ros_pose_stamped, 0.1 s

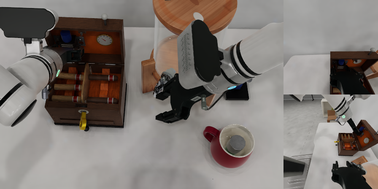R 372 -47 178, 4 54 -84, 100 -7 0, 40. L 526 160 164, 70 -6 -71, -9 -100 0, 45. Camera 111 6 768, 44 -2 -90, -4 -100 0
right_pose: {position: {x: 0.3724, y: -0.0473, z: 0.1785}, orientation: {x: -0.703, y: -0.654, z: -0.205, w: 0.192}}
right_gripper: {position: 0.0397}
left_pose: {position: {x: 0.5262, y: 0.1604, z: 0.1643}, orientation: {x: 0.925, y: -0.039, z: 0.378, w: 0.019}}
left_gripper: {position: 0.0449}

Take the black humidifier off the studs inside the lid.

right_gripper: {position: 0.0400}
left_pose: {position: {x: 0.5318, y: 0.1587, z: 0.1594}, orientation: {x: 0.924, y: -0.042, z: 0.380, w: 0.018}}
left_gripper: {position: 0.0459}
